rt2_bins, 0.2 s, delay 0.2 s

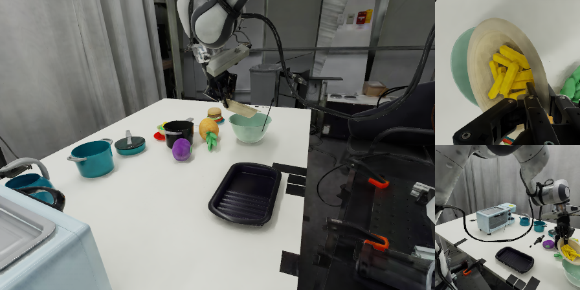R 623 -162 175, -14 -33 -93, 35 87 -36, 14. Camera 184 506 416, 53 -72 -45, -82 -58 -3

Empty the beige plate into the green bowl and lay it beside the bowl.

0 129 125 127 131 127 125 217
